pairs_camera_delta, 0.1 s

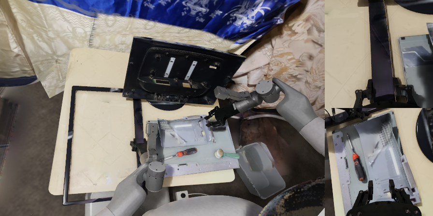R 205 57 857, -73 45 52, -5 -79 61, 31. L -102 152 881, -31 -32 90, 94 4 34, 40. Camera 871, 31 -39 -87

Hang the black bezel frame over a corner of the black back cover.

R: rotation rx=+0.0 ry=+0.0 rz=-0.1 grip=+1 | L: position x=-5 y=-6 z=-6 rotation rx=-0.7 ry=-0.7 rz=+0.6 grip=-40
